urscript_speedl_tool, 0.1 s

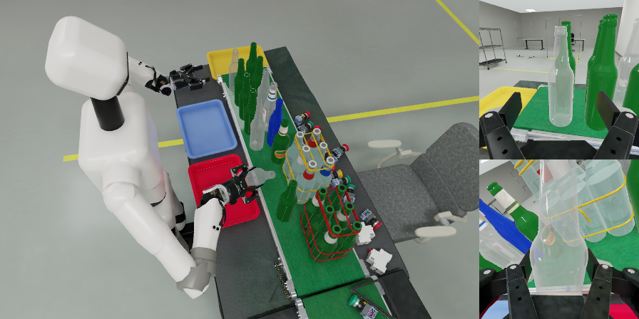R 71 1011 583, 75 27 60, 39 55 -74, 67. L -153 985 1128, 91 0 41, 41 0 -91, 88. Camera 1215, 0 84 55, 100 0 0

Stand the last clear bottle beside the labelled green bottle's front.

speedl(in_tool([-0.003, -0.131, 0.110, 0.06, 0.06, -0.77]), a=5) # right
rq_move(182) # right
speedl(in_tool([0.000, 0.000, 0.000, 0.00, 0.00, 0.00]), a=5) # left
rq_move(0) # left
